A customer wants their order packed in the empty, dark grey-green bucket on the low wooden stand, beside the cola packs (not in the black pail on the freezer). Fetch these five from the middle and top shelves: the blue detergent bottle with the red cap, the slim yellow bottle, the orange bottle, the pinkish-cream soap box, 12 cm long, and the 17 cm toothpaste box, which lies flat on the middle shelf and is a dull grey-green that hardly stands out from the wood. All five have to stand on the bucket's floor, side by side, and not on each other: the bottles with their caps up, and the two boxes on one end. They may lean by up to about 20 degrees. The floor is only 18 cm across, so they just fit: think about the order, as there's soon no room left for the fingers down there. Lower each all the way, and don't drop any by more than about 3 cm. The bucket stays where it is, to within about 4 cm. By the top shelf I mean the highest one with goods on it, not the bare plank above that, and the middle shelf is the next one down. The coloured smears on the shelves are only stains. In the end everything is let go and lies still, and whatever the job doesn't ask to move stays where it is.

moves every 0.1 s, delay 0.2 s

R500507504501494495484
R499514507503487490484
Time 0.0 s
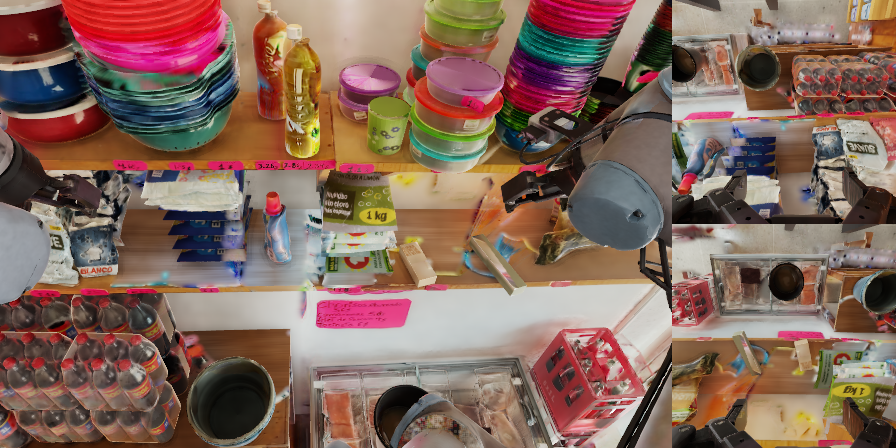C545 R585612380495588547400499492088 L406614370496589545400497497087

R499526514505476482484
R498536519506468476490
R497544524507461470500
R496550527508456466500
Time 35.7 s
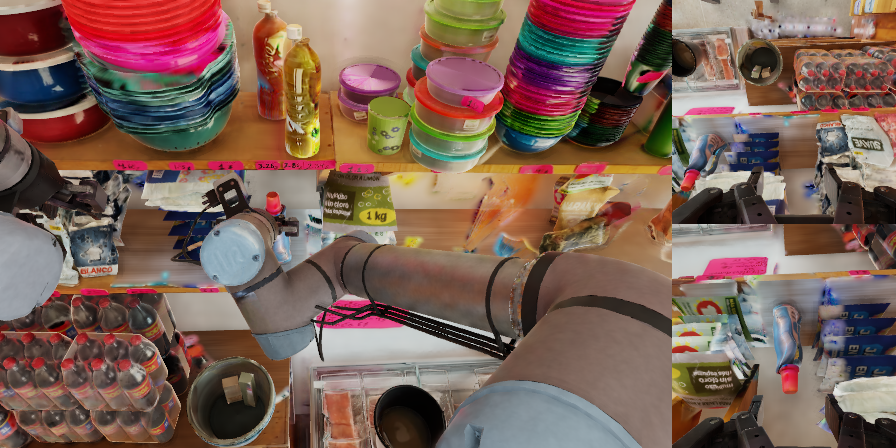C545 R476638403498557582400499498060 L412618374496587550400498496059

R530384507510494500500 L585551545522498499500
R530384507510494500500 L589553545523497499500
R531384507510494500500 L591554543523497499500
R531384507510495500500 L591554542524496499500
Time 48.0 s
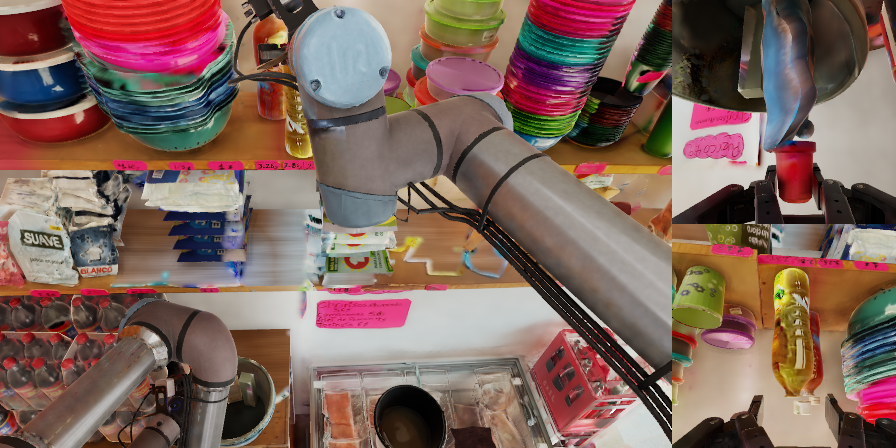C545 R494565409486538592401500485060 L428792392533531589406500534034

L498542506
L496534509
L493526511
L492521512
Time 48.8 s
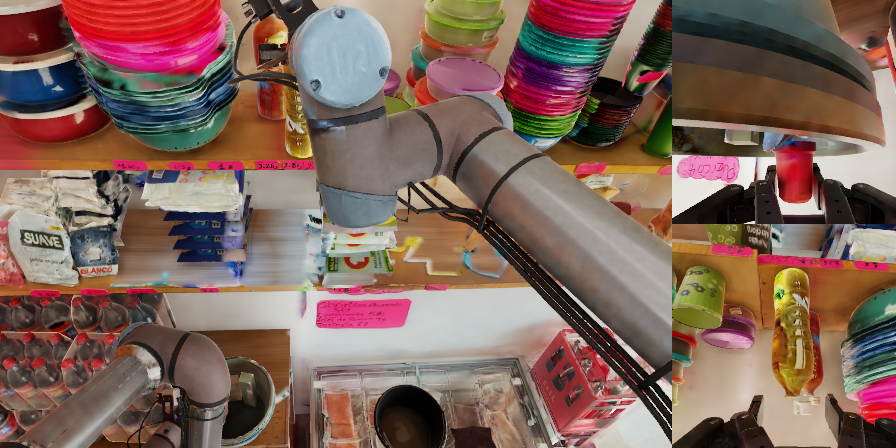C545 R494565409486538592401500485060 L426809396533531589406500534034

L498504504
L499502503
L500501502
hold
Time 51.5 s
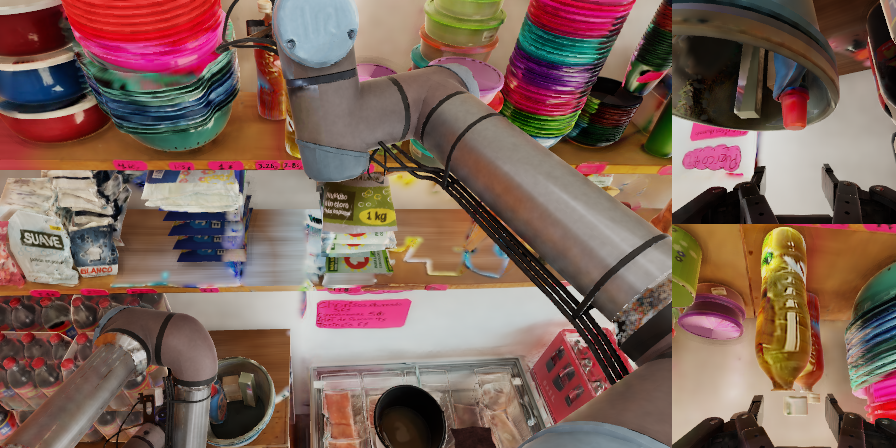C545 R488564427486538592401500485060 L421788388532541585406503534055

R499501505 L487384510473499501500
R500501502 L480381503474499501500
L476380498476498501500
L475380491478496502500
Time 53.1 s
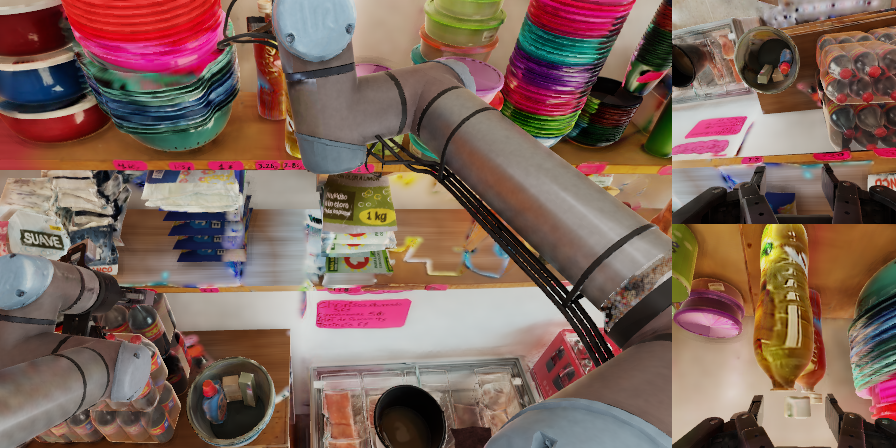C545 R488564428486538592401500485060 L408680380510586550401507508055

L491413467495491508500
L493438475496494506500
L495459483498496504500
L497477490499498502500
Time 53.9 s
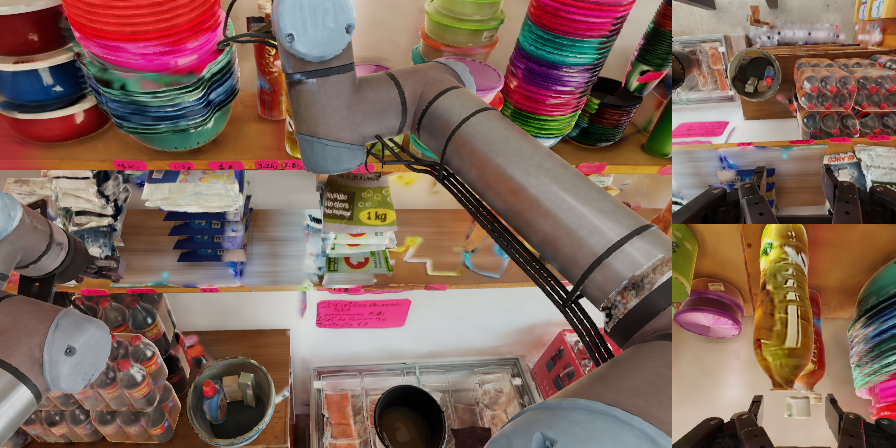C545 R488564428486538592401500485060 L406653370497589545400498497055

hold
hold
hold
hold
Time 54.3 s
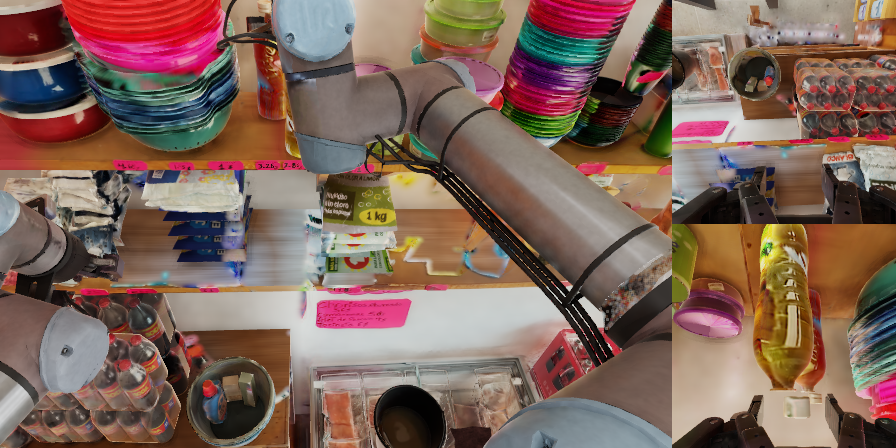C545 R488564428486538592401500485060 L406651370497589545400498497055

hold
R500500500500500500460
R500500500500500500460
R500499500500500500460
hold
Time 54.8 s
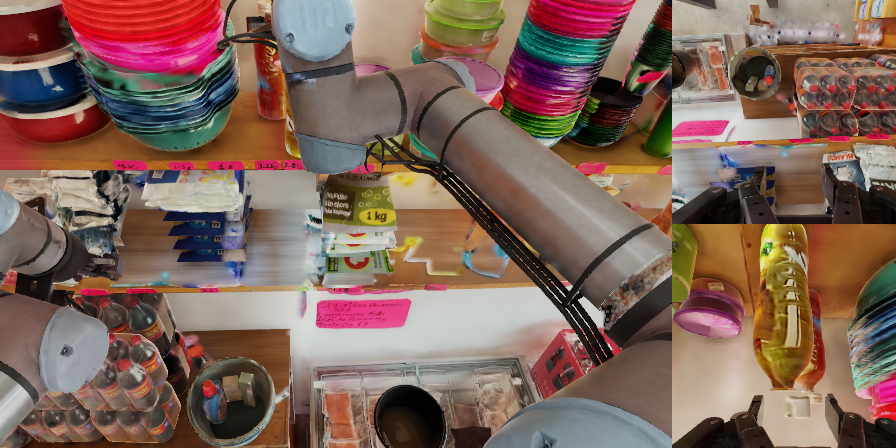C545 R488564429486538592401500485060 L406651370497589545400498497055

R500499500500500500460
R500500500500500500469
R500500500500500500476
R500500500500500500476
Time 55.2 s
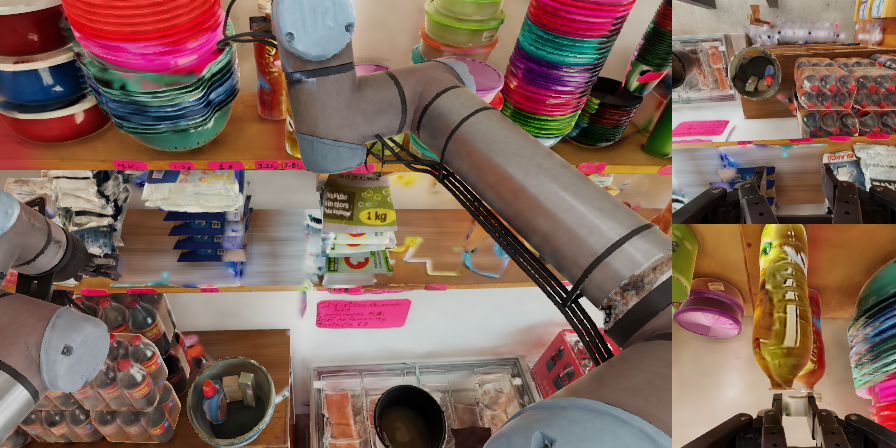C545 R488564429486538592401500485024 L406651370497589545400498497055

R500500500500500500476
hold
R500494491
R500488482
R501488460
R502487439
R503492424
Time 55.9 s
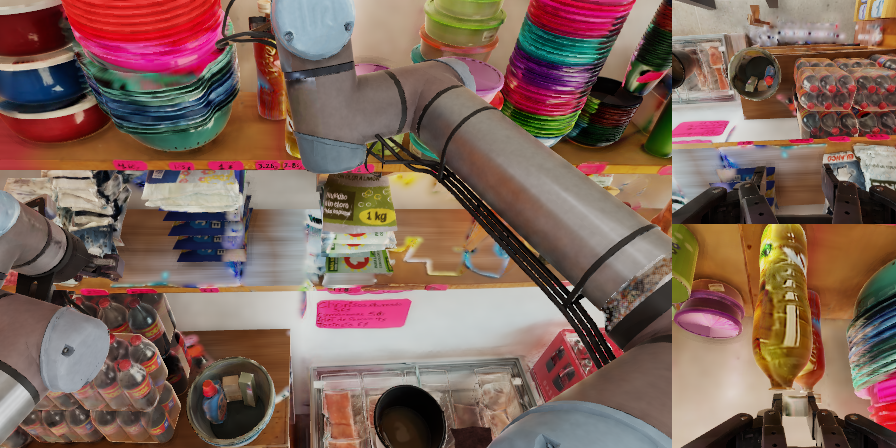C545 R488563426486538591401500485024 L406652370497589545400498497055

R502498415
R498517418501497500490
R495535423501494500490
R488561437501490500490
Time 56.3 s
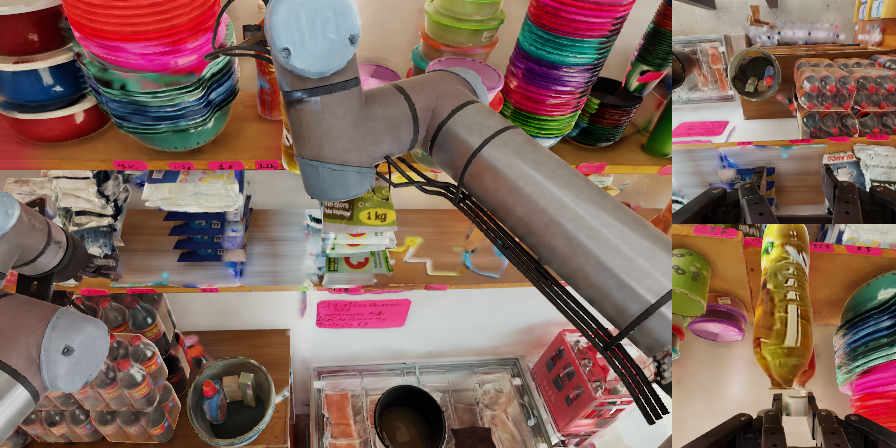C545 R488562408486538591401500485024 L406652370497589545400498497055

R483581450501487500490
R478596463500485500490
R474605473500483500490
R473610481500483500490
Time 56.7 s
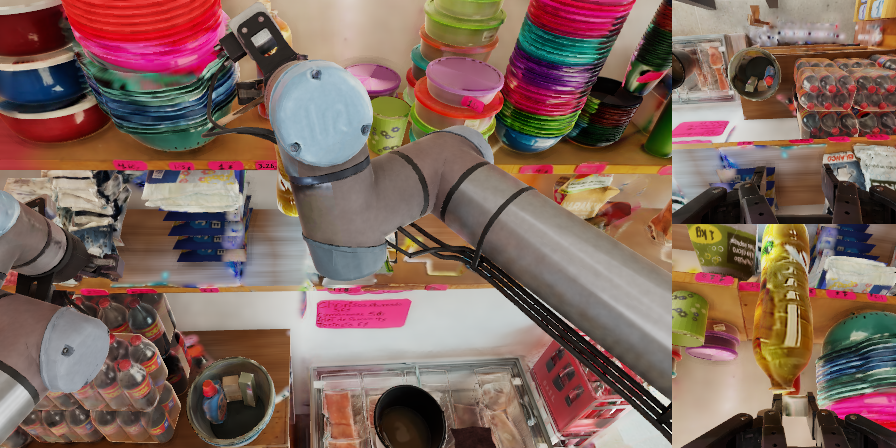C545 R485578394479538590403500477024 L406652370497589545400498497055

R472613486500482501490
R473615491500482500490
R473616494501482500490
R474615495501482500490
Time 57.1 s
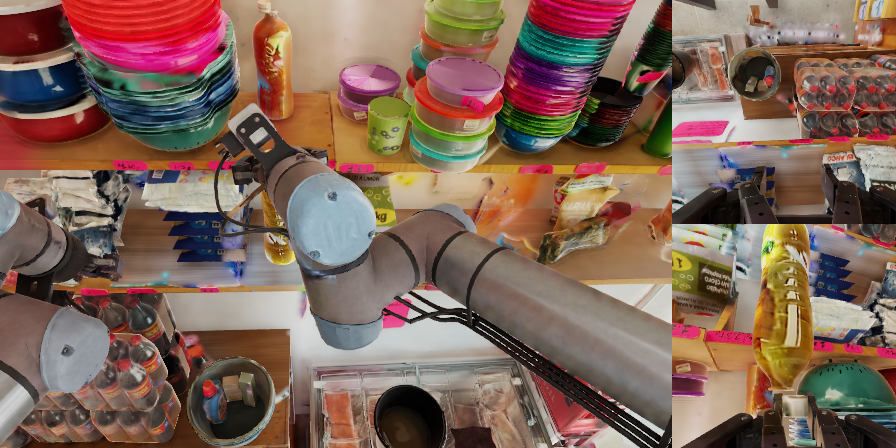C545 R478605390466538586407500463024 L406652370497589545400498497055

R474616496501481500490
R475615496501481500490
R475616496500481501490
R476616495500481501490
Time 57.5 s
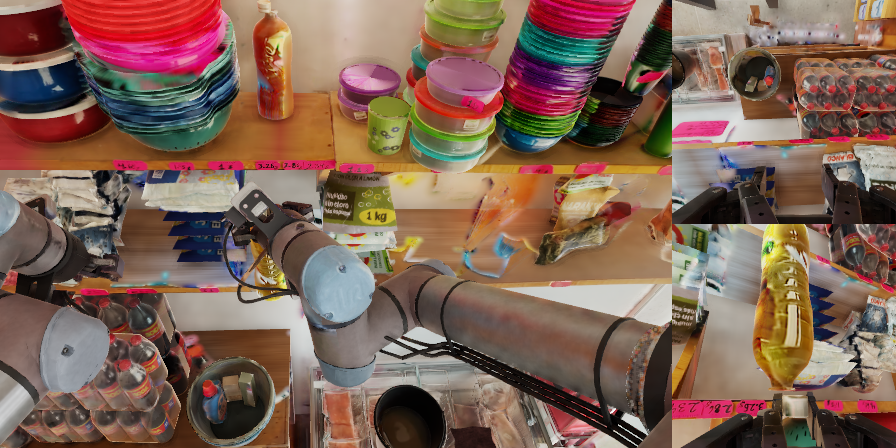C545 R472629389454538581413500451024 L406652370497589545400498497055

R476616495500481501490
R477616495500481500490
R477616494501481500490
R478616494501481500490
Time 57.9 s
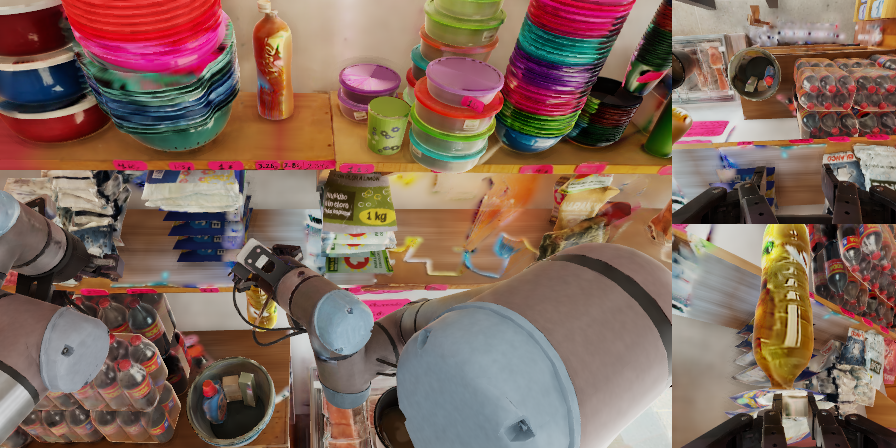C545 R465661388440538571423499436024 L406652370497589545400498497055

R479616493501481500490
R479616494501481500490
R480616493501481500490
R481617492501481500490
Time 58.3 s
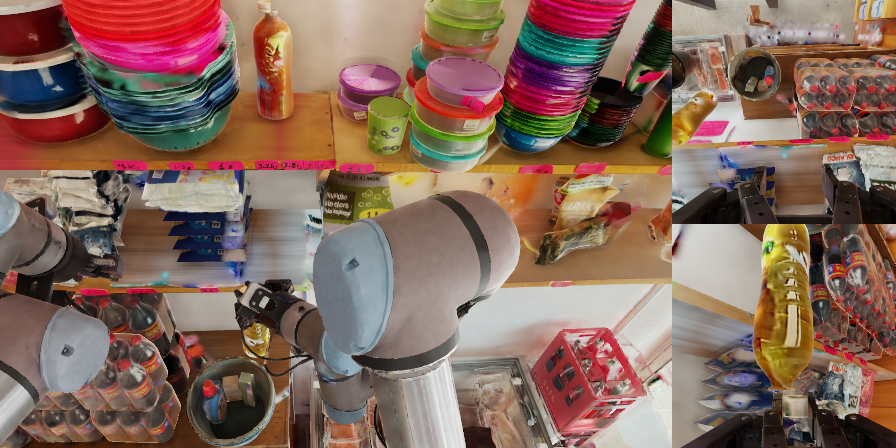C545 R459690387430538560435500424024 L406652370497589545400498497055

R481617492500481501490
R482615491500482501490
R483613491500483501490
R486599491500485500490
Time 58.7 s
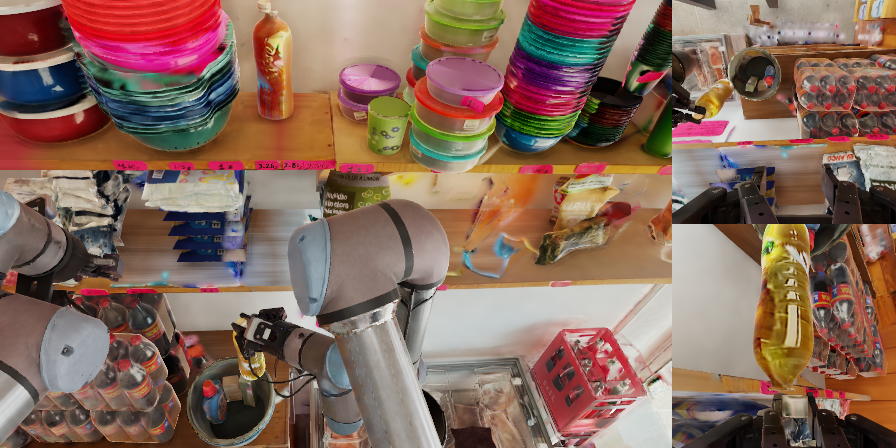C545 R454718385421538549447500415024 L406652370497589545400498497055

R488587492501487500490
R491569493501489500490
R493555495501491500490
R496536497501494501490
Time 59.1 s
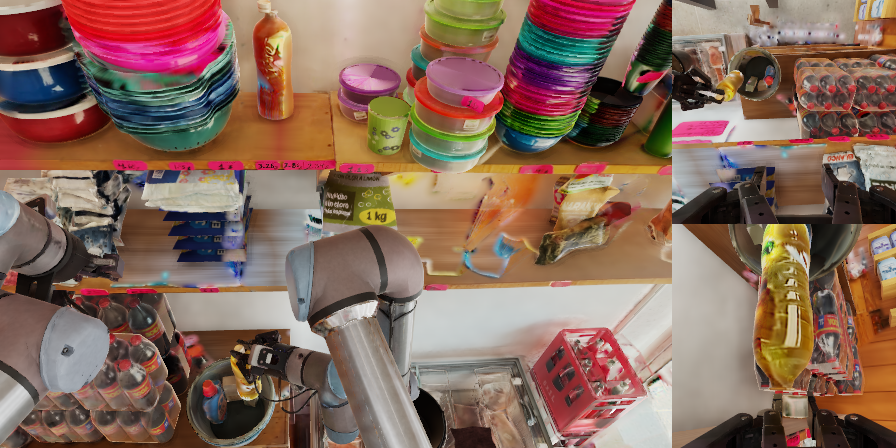C545 R451742383416538539458500409024 L406652370497589545400498497055

R498523498500496500490
R499512499
R500505500
hold
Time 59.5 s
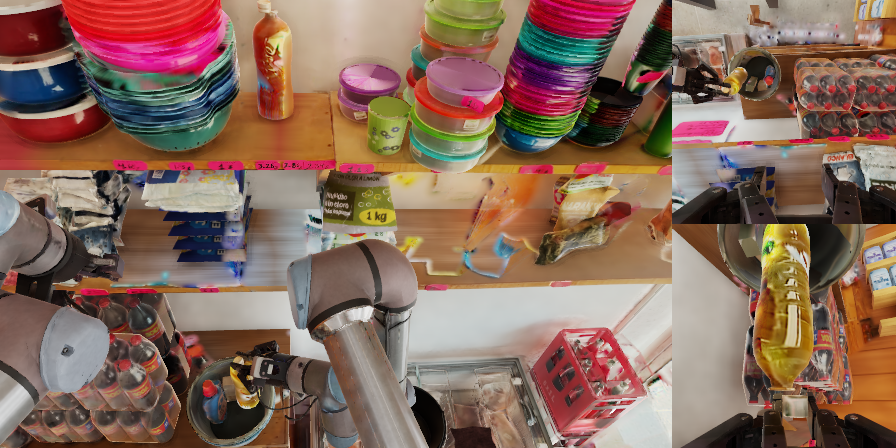C545 R450750382414538534463500407024 L406652370497589545400498497055

hold
hold
hold
hold
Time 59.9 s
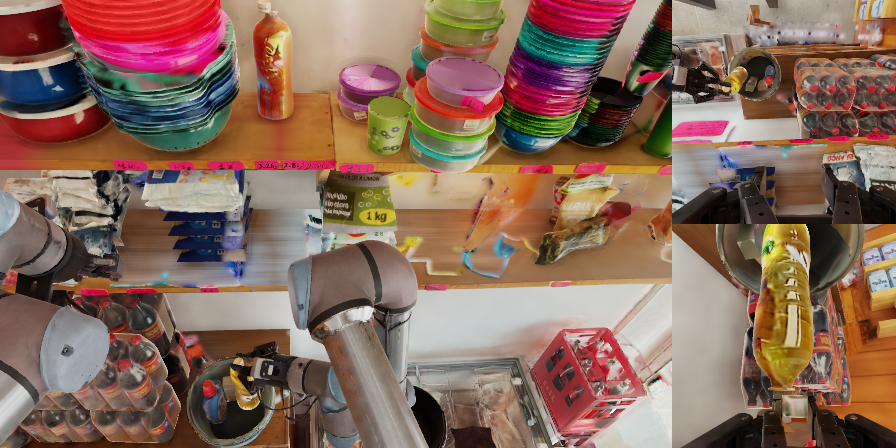C545 R450751383414538534463500407024 L406652370497589545400498497055

R499512502
R499525504
R497545506
R496561509
R495572510
R494579510
R494580510
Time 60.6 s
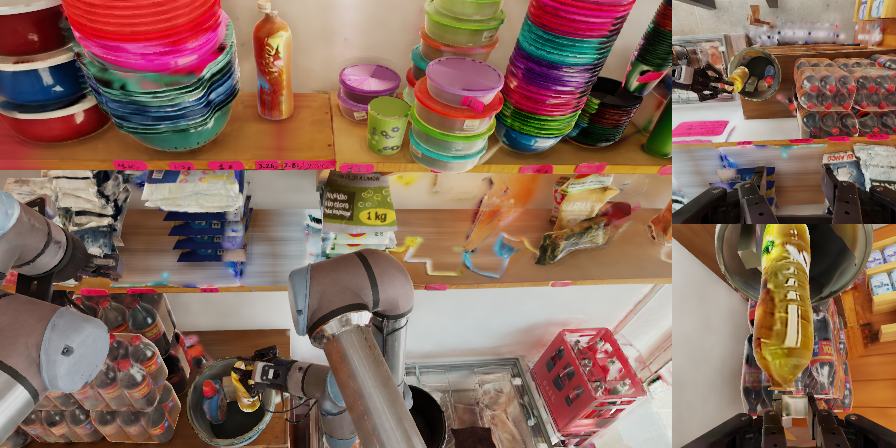C545 R449762384414538534463500407024 L406652370497589545400498497055

R494578509
R494571508
R494565507
R495555506
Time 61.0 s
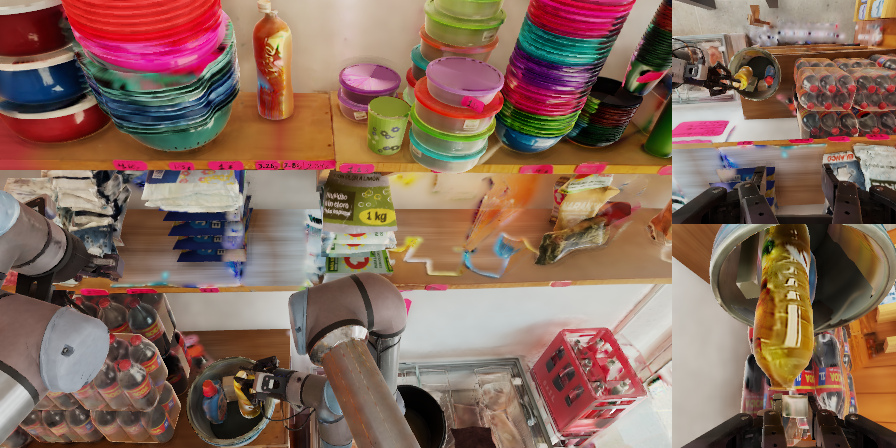C545 R448781387414538534463500407024 L406652370497589545400498497055

R496548505
R497540504
R498535503
R500529503
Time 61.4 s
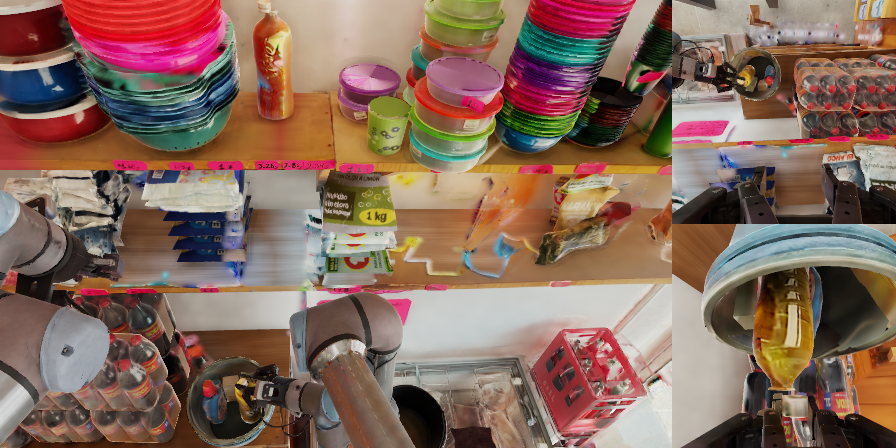C545 R447794389414538534463500407024 L406652370497589545400498497055

R501525503
R502521503
R503518503
R502513502
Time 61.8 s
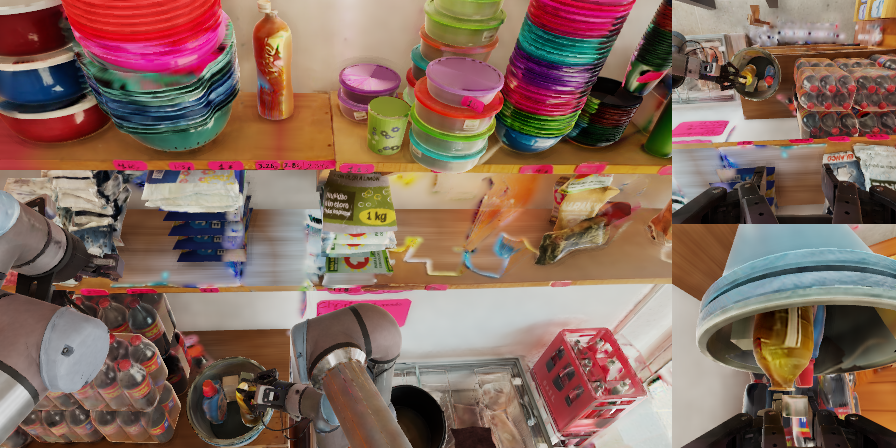C545 R447801390414538534463500407024 L406652370497589545400498497055

R502508501
R501505501
R501502500
hold
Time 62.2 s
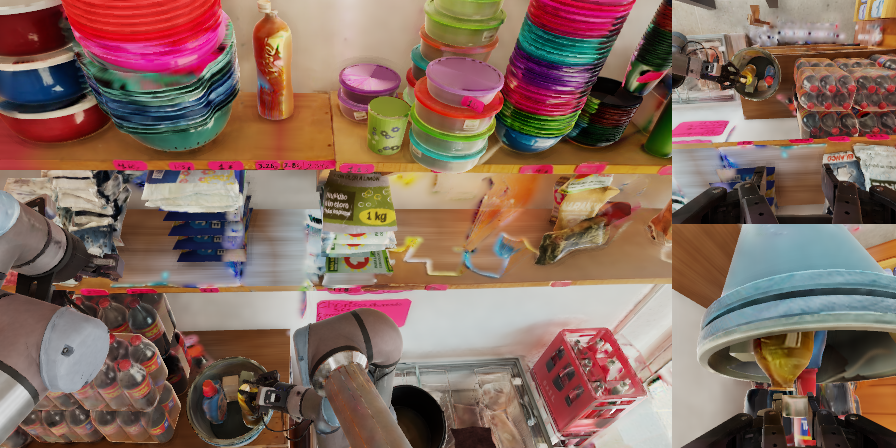C545 R447804390414538534463500407024 L406652370497589545400498497055

hold
hold
R500500500500500500524
R500500500500500500524
R500500500500500500524
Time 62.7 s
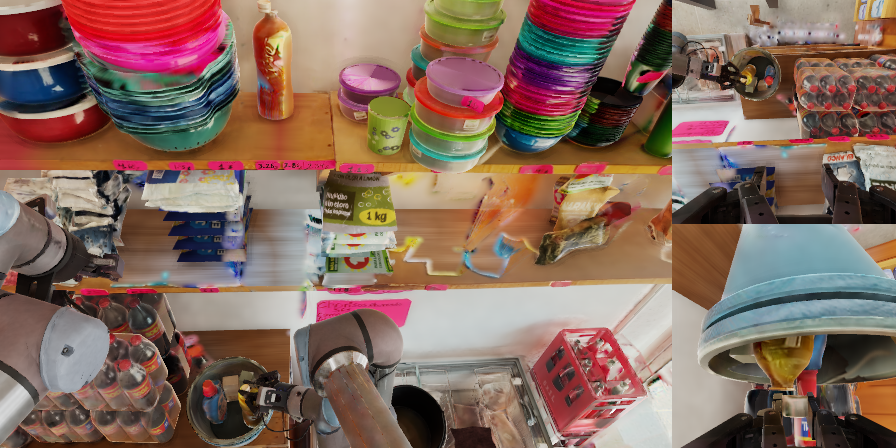C545 R447804390414538534463500407024 L406652370497589545400498497055

R499500500500500500524
R500500500500501500521
hold
hold
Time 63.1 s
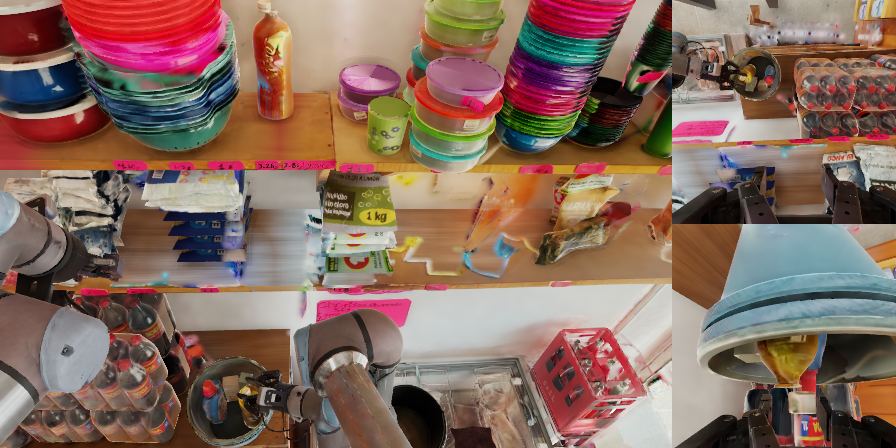C545 R447804390414538534463500407048 L406652370497589545400498497055

hold
hold
hold
hold
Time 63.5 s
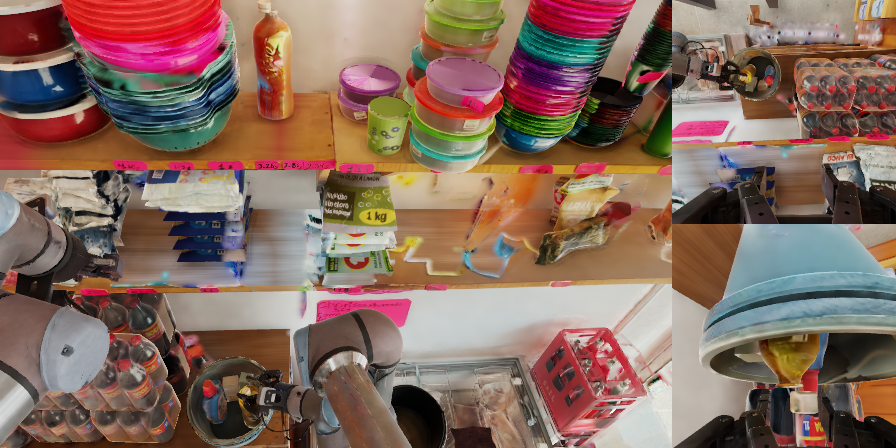C545 R448804390414538535462500407048 L406652370497589545400498497055

hold
R512493494500499500512
R525486489500499500512
R536469485500499500512
R542454485501500501512
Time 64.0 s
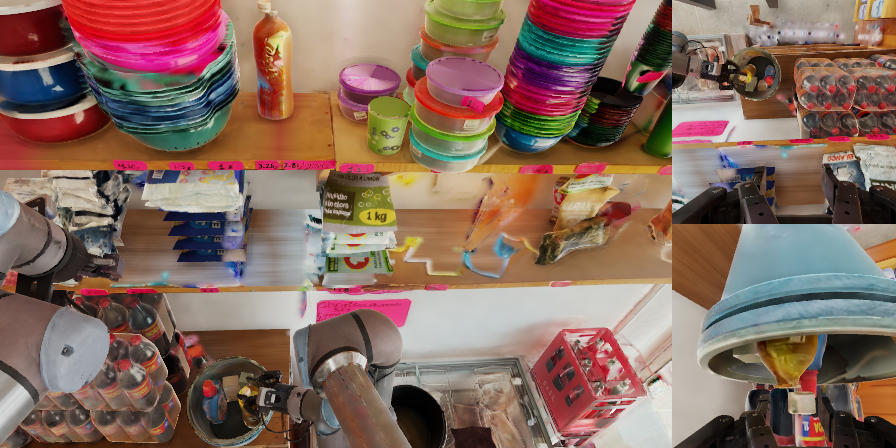C545 R449804389414538534463499407048 L406652370497589545400498497055

R544433485
R545417485500502500500
R540402489500503499500
R536393492500504499500
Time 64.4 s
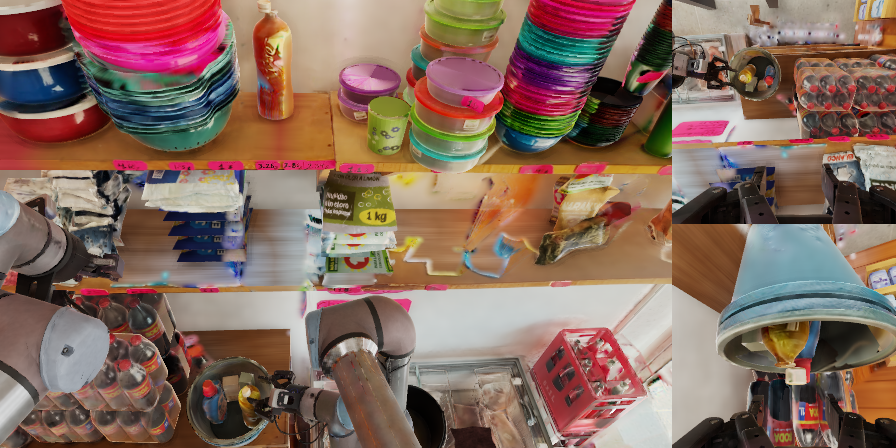C545 R459792385414538534463499407060 L406652370497589545400498497055

R529387496500505498500
R524384499500506498500
R520382503499507498500
R517381505499508498500
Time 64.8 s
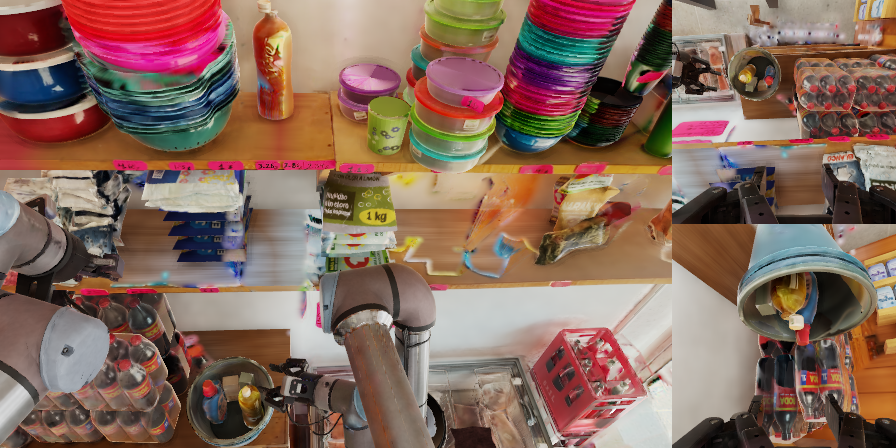C545 R467767383416539537460499408060 L406652370497589545400498497055

R514381507499508498500
R512381507500509498500
R510381508500509499500
R508381508501510499500
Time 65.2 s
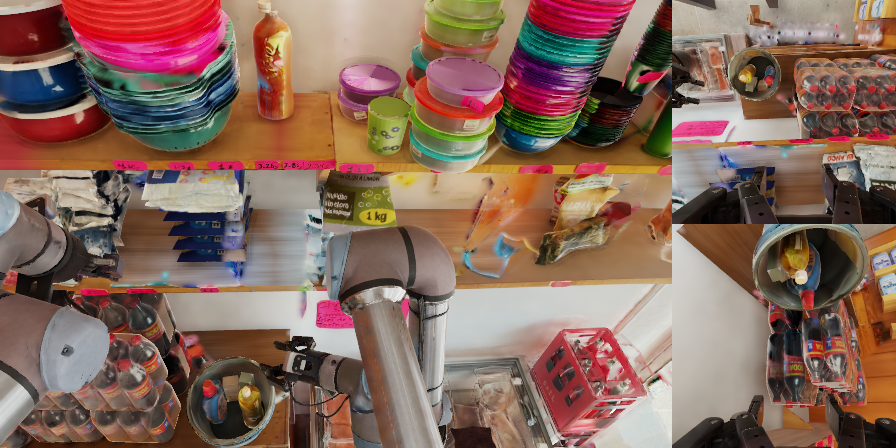C545 R471738385419541542454500411060 L406652370497589545400498497055

R507381507501510499500
R507381507501511500500
R507382508502511500500
R506382508502512501500
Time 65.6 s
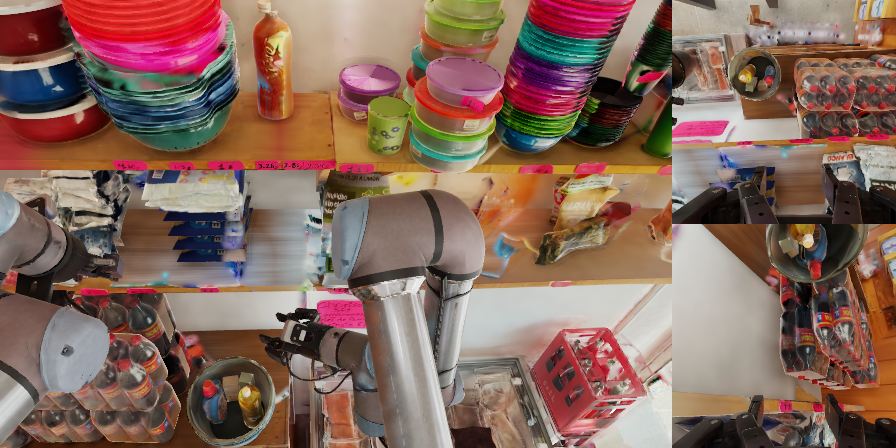C545 R472710388423541549447500415060 L406652370497589545400498497055

R506382508503512501500
R507381508503512501500
R507381509503512501500
R507381510503513502500
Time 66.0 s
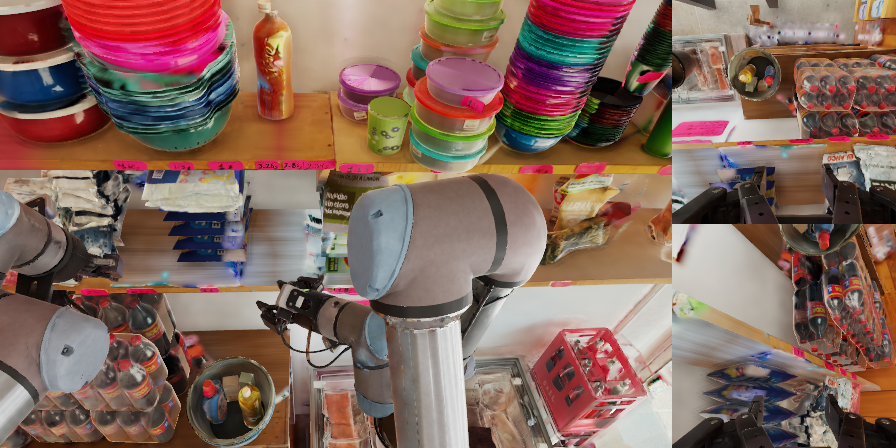C545 R474682390428540557439502421060 L406652370497589545400498497055

R508381512503513502500
R508380514503513502500
R508380518503513502500
R508380521503512501500
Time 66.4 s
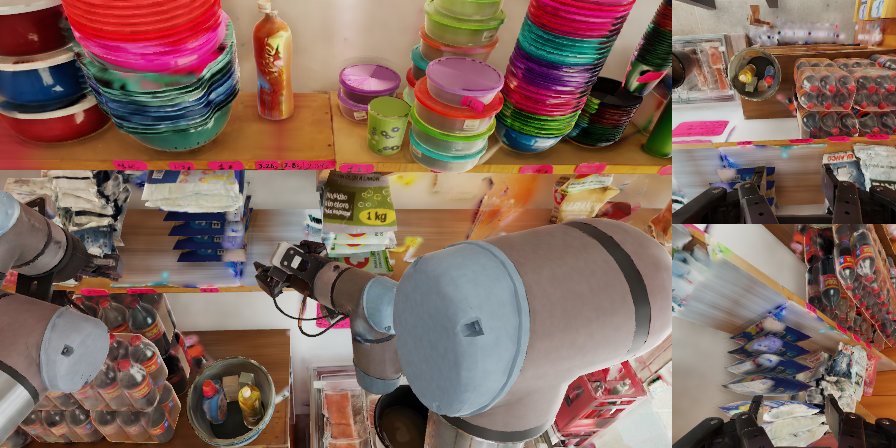C545 R475654393434538565431502428060 L406652370497589545400498497055

R508383529502512501500
R509385535501512501500
R509389544501512501500
R509392551500511501500
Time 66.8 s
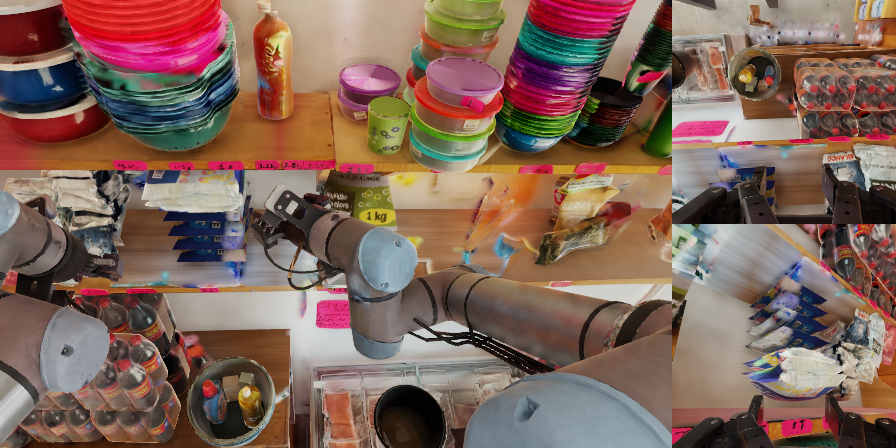C545 R477626400441536572424503436060 L406652370497589545400498497055

R509396559500511501500
R509399565499510501500
R510403572499510501500
R510408576498510501500
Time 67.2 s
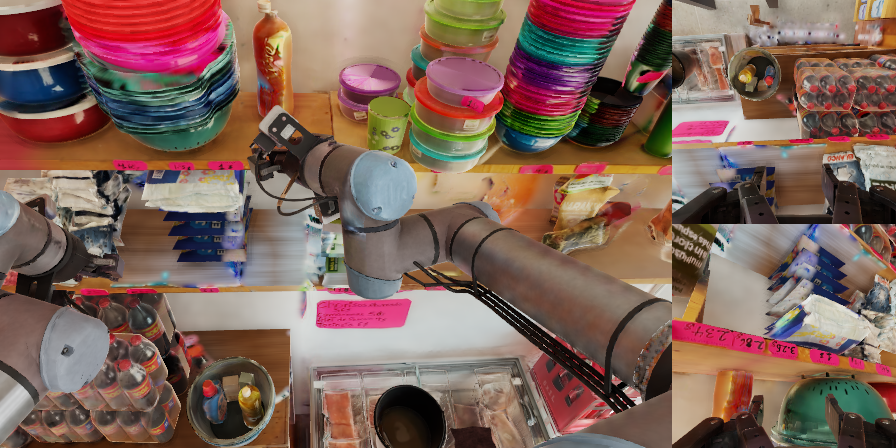C545 R478601412447536577418502443060 L406652370497589545400498497055

R509415574498510501500
R509422572498509501500
R507435562499507500500
R505445553499506500500
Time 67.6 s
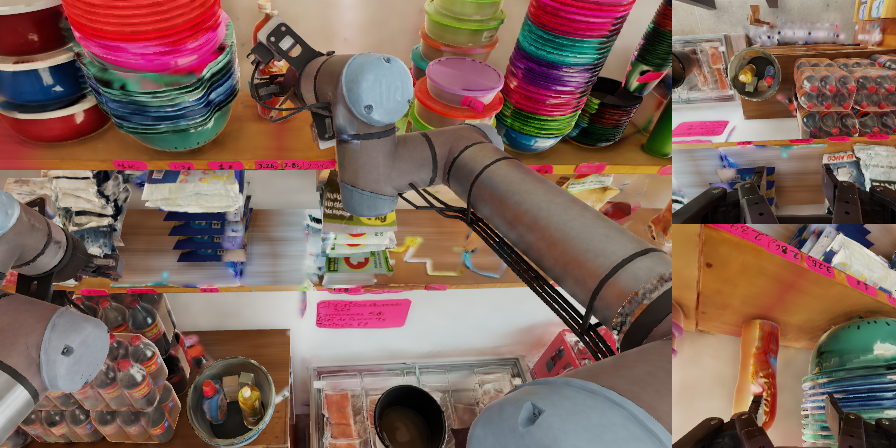C545 R479580430453537580414501450060 L406652370497589545400498497055

R503462537499504500500
R502476523
R502486513
R502492507
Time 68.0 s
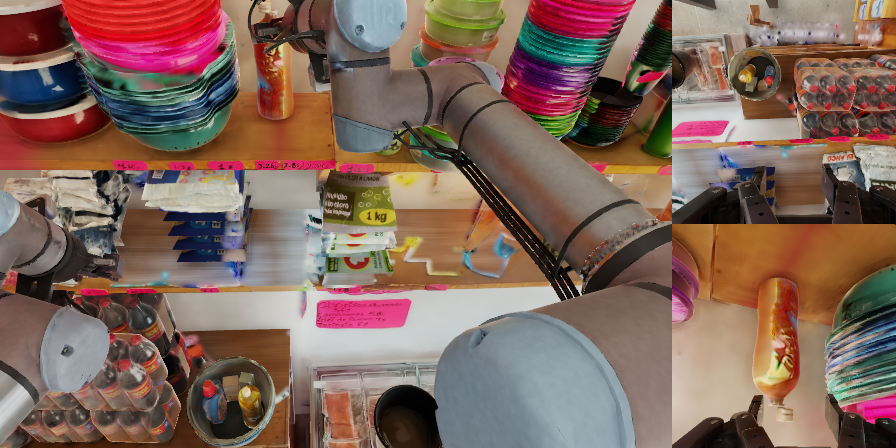C545 R479568442457538582412500453060 L406652370497589545400498497055

R502496503
R502497502
R502498501
hold
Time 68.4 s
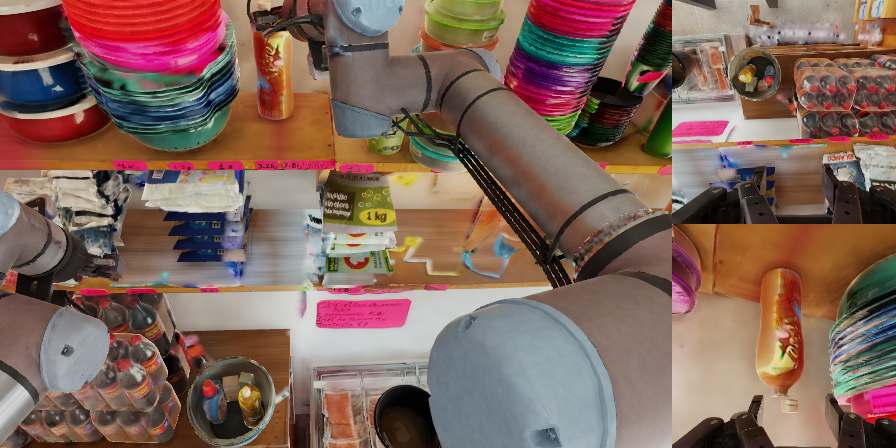C545 R480567444457538582411500454060 L406652370497589545400498497055

hold
hold
hold
hold
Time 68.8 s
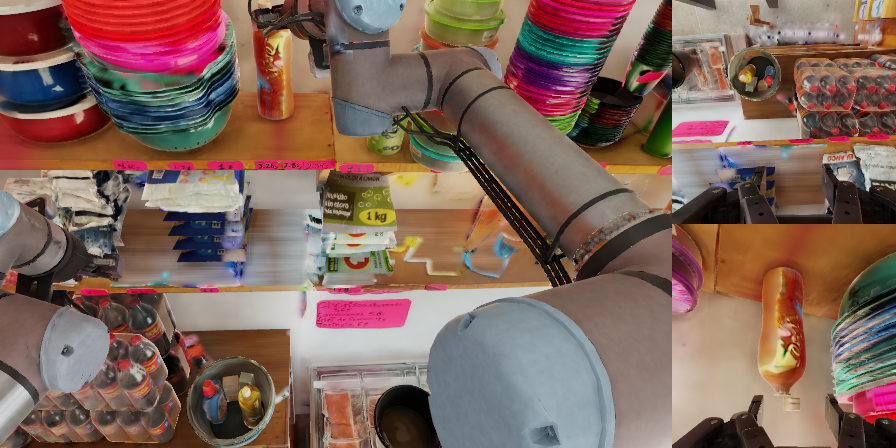C545 R480566444458538582411500454060 L406652370497589545400498497055

R494500511500500500492
R489500523500500500492
R482500537500500500492
R477500546
R477500545
R479500542
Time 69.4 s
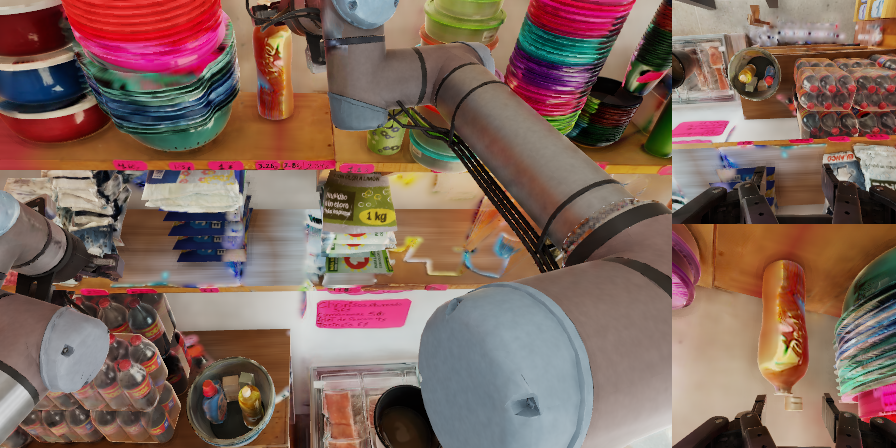C545 R477566450458538582411500454052 L406652370497589545400498497055

R482501534
R485501528
R489501519
R493501512
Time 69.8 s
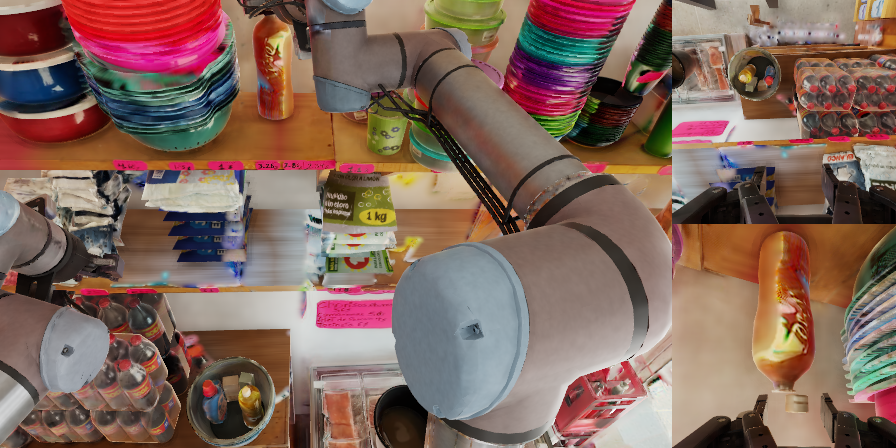C545 R473566459458538582411500454052 L406652370497589545400498497055

R495501506
R497501503
R498501501
hold
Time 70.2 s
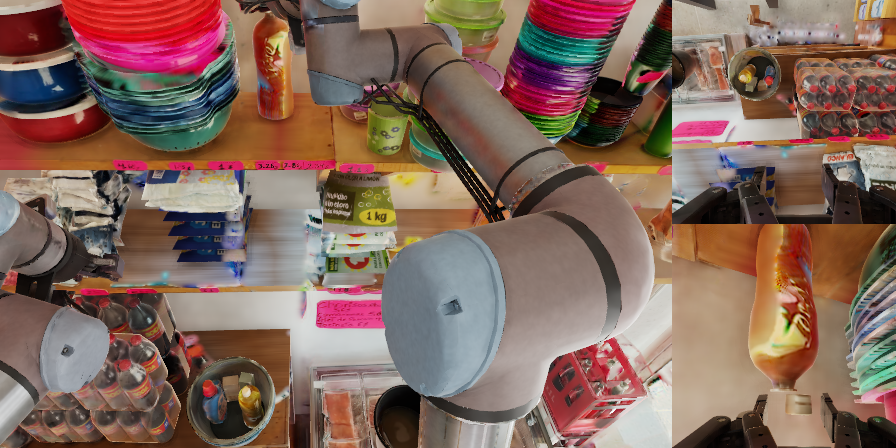C545 R471566462458538582411500454052 L406652370497589545400498497055

hold
hold
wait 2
R500500499500500500460
R500499500501500500460
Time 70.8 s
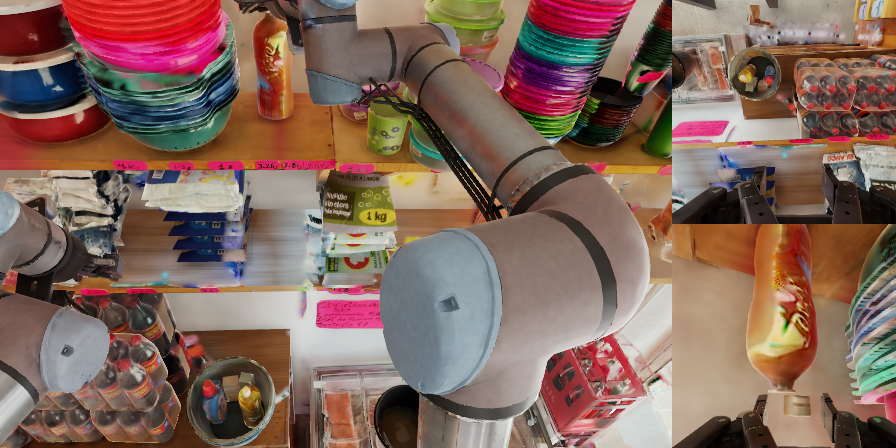C545 R470566463458538582411500454052 L406652370497589545400498497055

R500498500501500500460
R499498501
R499499501500500500460
R499499501500500500476
